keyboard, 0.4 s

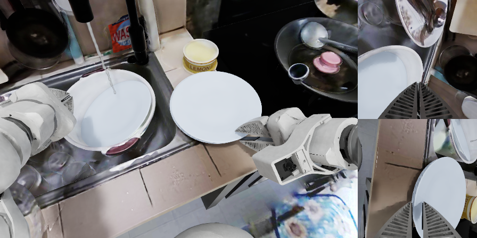R 153 443 219, -30 83 47, -43 -56 70, 20. L -272 385 289, -21 64 74, -51 -72 47, 1. Base. Camera 497, -1 86 51, 100 1 0

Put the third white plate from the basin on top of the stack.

R> d3 r4 s3 l1
